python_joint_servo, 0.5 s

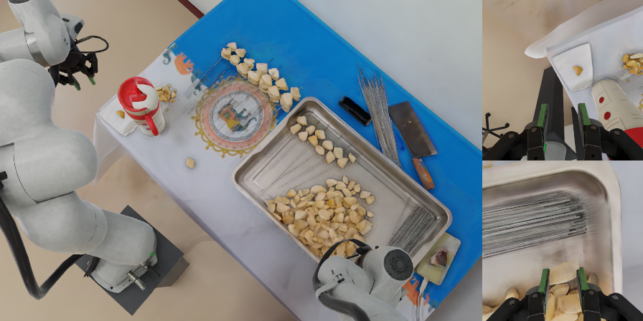R joints -10 2 16 -160 0 161 110, 368 -266 36, -2 1 -100, -98 22 2, 37. L joints 24 -1 32 -129 -1 118 -5, 268 690 197, -8 -16 -98, 89 -46 0, 41. Camera 133 -17 1363, 20 17 -97, 64 -77 0
right.servo_j([-0.174, 0.027, 0.272, -2.800, 0.008, 2.810, 1.915])
right.gripper.move(0.037)
left.servo_j([0.419, -0.021, 0.554, -2.253, -0.010, 2.062, -0.079])
left.gripper.move(0.041)

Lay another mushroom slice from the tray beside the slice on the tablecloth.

right.servo_j([-0.158, -0.154, 0.286, -2.817, 0.101, 2.663, 1.855])
